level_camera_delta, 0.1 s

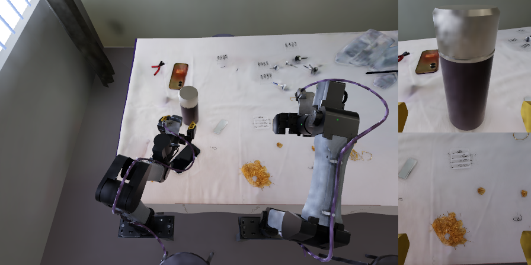R 296 637 358, 0 88 47, 100 2 -4, 93. L -88 803 476, 30 12 95, 95 0 -30, 93. Camera 950, -1 89 47, 100 1 0

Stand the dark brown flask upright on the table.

L508506519506501499500
